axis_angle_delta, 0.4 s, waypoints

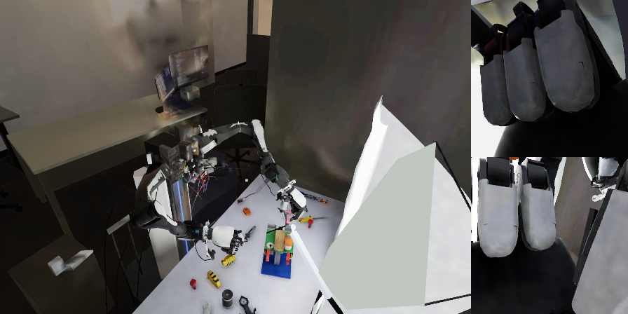R 349 -98 123, 22 78 -59, -91 -5 -41, 36, tips 33 104 75, 35 43 80, 22 77 10, 38 76 -3, 52 74 -17. L 489 145 139, 11 -78 -61, 90 34 -27, 14, tips 33 -88 72, 34 -47 74, 21 -71 12, 36 -70 -1, 51 -70 -13. Camera 782 -809 1092, -45 72 -53, 85 53 0

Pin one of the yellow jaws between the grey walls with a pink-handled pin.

right position: -3.5 -4.7 -5.6; rotation: 0.03 0.79 -0.61 28.1; gripper: 3.2; thumb: 0.0 0.0 0.0; index: 0.0 0.0 0.0
left gripper: 0.0; thumb: 0.0 0.0 0.0; index: 0.0 0.0 0.0
